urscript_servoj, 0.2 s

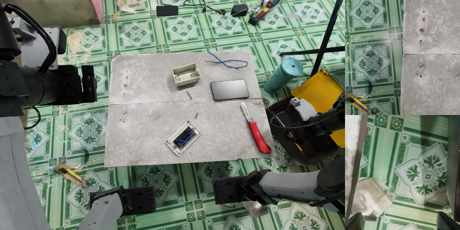R joints -51 92 58 -58 -1 -68, 164 -399 46, -2 5 -100, 30 -95 -6, 60. L joints 12 77 98 -83 6 12, 277 249 297, 46 0 -89, -2 -100 -1, 98. Camera 79 64 668, 29 -7 -95, -10 -99 4
servoj([-0.8819, 1.6143, 1.0093, -1.0197, -0.0134, -1.1815]) # right
rq_move(100) # right
servoj([0.2178, 1.3461, 1.7025, -1.4532, 0.0967, 0.2149]) # left
rq_move(0) # left

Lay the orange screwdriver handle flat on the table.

servoj([-0.9765, 1.7167, 1.1046, -0.9920, -0.0230, -1.3078]) # right
rq_move(101) # right
